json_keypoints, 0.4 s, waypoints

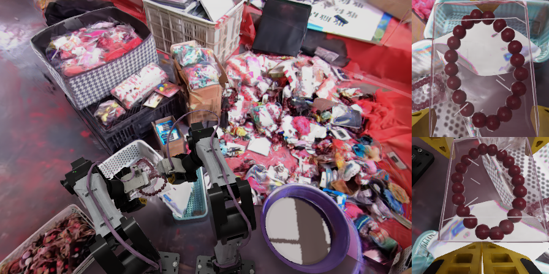R 240 81 166, -29 64 -71, 87 48 8, 0. L 196 180 166, 38 -50 -78, -88 -47 -13, 79. Camera -100 -50 936, 57 3 -82, 9 -100 2
{"right": {"points": [275.0, 4.1, 251.6, 231.4, 76.1, 165.5, 248.9, 85.8, 167.1]}, "left": {"points": [150.6, 240.7, 259.4, 152.7, 157.2, 160.0, 239.4, 203.2, 172.4]}}

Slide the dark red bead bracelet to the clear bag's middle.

{"right": {"points": [270.4, 11.7, 260.9, 232.7, 85.9, 173.9, 250.2, 95.3, 176.6]}, "left": {"points": [150.6, 240.1, 260.0, 155.6, 157.8, 161.4, 236.7, 200.9, 172.9]}}
